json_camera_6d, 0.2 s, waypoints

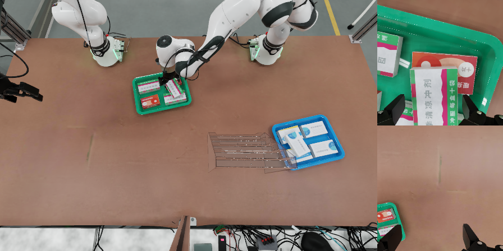R -573 -93 678, 2 25 97, -100 4 1, 89. L -103 -255 1151, 2 33 94, 88 -45 14, 85. Camera 1052, -1 -34 -94
{"right": {"position": [-0.573, -0.093, 0.678], "rotation": [0.041, 0.966, -0.255, -0.999, 0.044, 0.007], "gripper": 0.089}, "left": {"position": [-0.103, -0.255, 1.151], "rotation": [-0.466, -0.833, 0.299, 0.884, -0.447, 0.136], "gripper": 0.085}}

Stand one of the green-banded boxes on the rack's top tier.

{"right": {"position": [-0.573, -0.093, 0.678], "rotation": [0.041, 0.966, -0.255, -0.999, 0.044, 0.007], "gripper": 0.089}, "left": {"position": [-0.101, -0.252, 1.159], "rotation": [-0.489, -0.819, 0.300, 0.872, -0.466, 0.148], "gripper": 0.084}}
